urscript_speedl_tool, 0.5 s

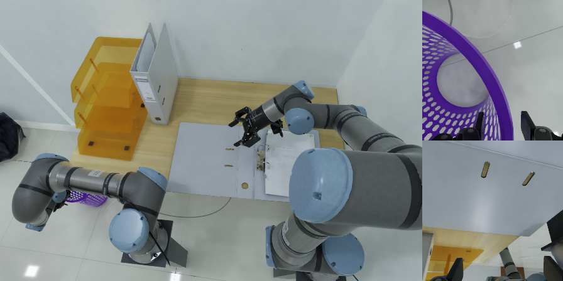R 36 838 500, -75 65 -14, 18 -1 -98, 87. L -952 1464 446, 5 100 8, -43 10 -90, 43. Camera 992, -5 87 50, 100 5 0

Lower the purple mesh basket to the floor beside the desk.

speedl(in_tool([0.000, 0.000, 0.000, 0.00, 0.00, 0.00]), a=5) # right
rq_move(0) # right
speedl(in_tool([-0.001, 0.000, -0.060, 0.00, 0.01, 0.00]), a=5) # left
rq_move(52) # left
